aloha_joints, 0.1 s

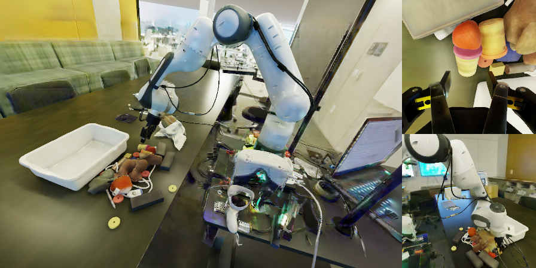R joints -9 41 9 -117 47 168 -50, 617 -11 83, 25 23 -94, -8 97 22, 57. Camera 183 647 634, 16 -83 -53, -95 -28 15
[-0.152, 0.714, 0.149, -2.035, 0.813, 2.940, -0.879, 0.64]

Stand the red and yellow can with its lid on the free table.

[-0.174, 0.729, 0.180, -2.041, 0.842, 2.988, -0.903, 0.71]
